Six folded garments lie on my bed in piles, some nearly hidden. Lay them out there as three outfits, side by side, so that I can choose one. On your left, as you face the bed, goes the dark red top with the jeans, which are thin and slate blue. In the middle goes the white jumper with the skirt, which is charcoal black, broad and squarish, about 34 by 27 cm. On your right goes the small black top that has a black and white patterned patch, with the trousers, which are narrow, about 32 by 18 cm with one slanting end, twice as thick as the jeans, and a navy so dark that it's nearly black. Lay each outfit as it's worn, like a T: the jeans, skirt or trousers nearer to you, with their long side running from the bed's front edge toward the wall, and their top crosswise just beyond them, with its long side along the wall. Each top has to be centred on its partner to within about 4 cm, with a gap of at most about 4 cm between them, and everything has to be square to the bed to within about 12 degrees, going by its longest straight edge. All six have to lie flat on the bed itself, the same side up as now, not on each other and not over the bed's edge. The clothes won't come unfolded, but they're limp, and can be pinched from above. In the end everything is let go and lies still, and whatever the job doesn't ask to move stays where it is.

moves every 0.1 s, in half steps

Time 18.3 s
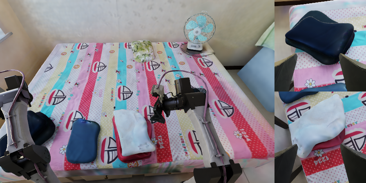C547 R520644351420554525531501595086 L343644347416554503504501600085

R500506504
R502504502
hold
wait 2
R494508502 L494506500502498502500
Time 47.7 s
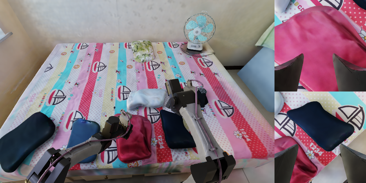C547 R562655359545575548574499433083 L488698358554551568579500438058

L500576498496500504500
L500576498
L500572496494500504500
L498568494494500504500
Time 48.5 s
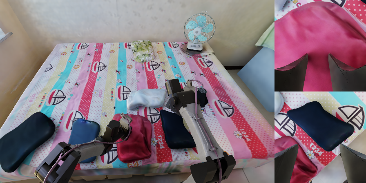C547 R562655359545575548574499433083 L489706359555547569578500437030

L495552486488500507460
L491552489487498509480
L489550491487496509485
L489548491487496509485
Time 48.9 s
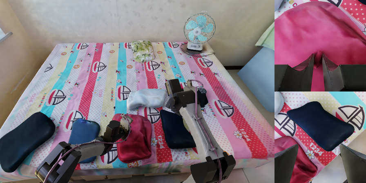C547 R562655359545575548574499433083 L490706359557547568577500436016

L489548491487496509485
L489548491487494509490
L489546491489494509490
L488546493489494509490
L489548491487494509490
L489548491487494509490
L489548491487494509490
L489546491489494509490
L488546493489494509490
L489548491487494509490
R502510502 L489546491487500509490
R504520504 L489544491487504509490
R509544509 L491536491490514507490
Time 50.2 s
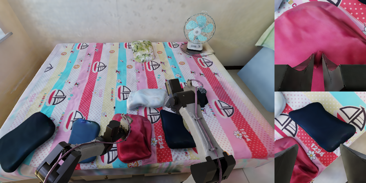C547 R561656361544575550574500433083 L490706359558547567575500434016

R516570507 L491530491490522507490
R524596504494502500489 L493522491489534509490
R532606504496502500489 L493514491491542507490
R538626504496502500483 L495504492494544506490
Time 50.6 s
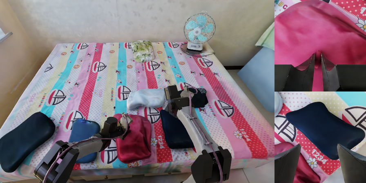C547 R562670365544575549574501433073 L489706358566549556565499424013

R540638505494502498489 L496494494496544506488
R534640498492502497490 L500460498498532504490
R530640494490500497495 L504428502502520500490
R523632487488500497500 L505382508506510498491
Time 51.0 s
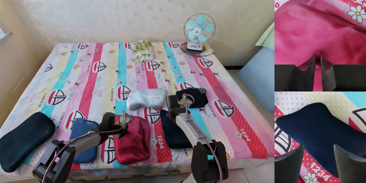C547 R566692370544574551573503432059 L487705355571558540552495415010

R517622479488500497500 L509336515512506495491
R513598479490500497500 L506302530519500489491
R513584479490502497500 L501292540523496487491
R513578479492502499500 L486298557527488488491
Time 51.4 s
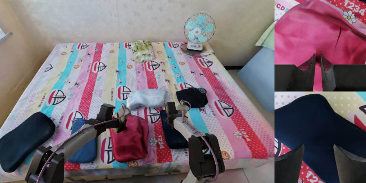C547 R567706370544574550574501432059 L485688356569562538553492416010

R513578479492502499500 L476308565527480486491
R514574477492502499500 L449330579527468488491
R514578475490502499500 L426350589523458489491
R514578473488502501500 L401366604521446491491
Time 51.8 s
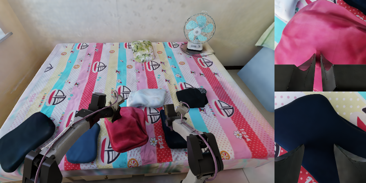C547 R567708371546572553574501433059 L475671367562559552566496425010

R514578469486504503500 L388378615520438493491
R512576467484504505460 L380398620516434495491
R512576465484504505460 L376416618512432497491
R506576464483502509460 L374424618512432497491
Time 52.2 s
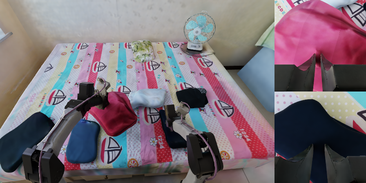C547 R570709371550569552573499431023 L457663382544558569585498448010

R492574467483498513478 L372422618514430497491
R490574467483498513482 L370428618516430497491
R492574467483498513482 L368436618516428497491
R492574467481498513483 L368462614516430499491
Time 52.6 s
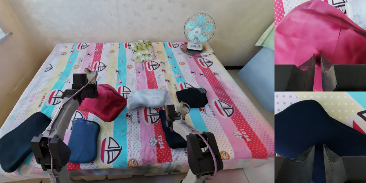C547 R570709371550569552572499431017 L434661403513559580599500484010

R492574467481498513490 L369484610516430499491
R492574467481498513490 L378516596516434499491
R492574467481498513490 L386538585516438501491
R490574467481498513487 L405552574516446501491
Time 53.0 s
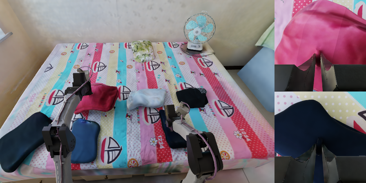C547 R570709371550569553572500431012 L415675417487560579599501515010

R492572465481498513489 L417554567518454501491
R492572465481498513490 L438544552520464501491
R492572465481498513490 L453536539518472501491
R492572465481498513490 L471534520514480501491
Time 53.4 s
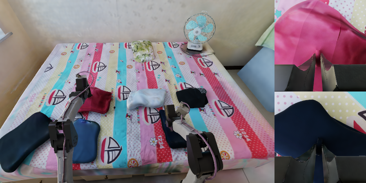C547 R570709371550569553572500431011 L406690425474556579595501530010

R492572465481498513490 L483540513510486501491
R492572465481498513490 L491544509506490500491
R492572465481498513490 L497542512506492500491
R492572465481498513490 L499532512506492500491
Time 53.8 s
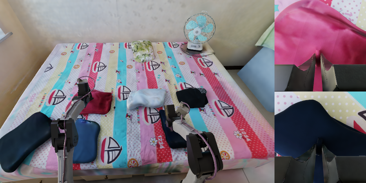C547 R570709371550569553572500431011 L405700426472556578594501533010

R492572465481498513490 L503528512506494500491
R492572465481498513490 L503512510506496500491
R492572465481498513490 L503502510506496500491
R492572465481498513490 L503498510506496500491
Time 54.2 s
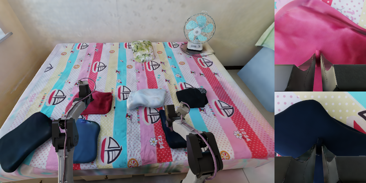C547 R570709371550569553572500431011 L405702426472555578594501534010

R492572465481498513490 L503496510506496500491
R492572465481498513490 L501496508506496500491
R492572465481498513490 L501498508506496500491
R492572465481498513490 L502500506
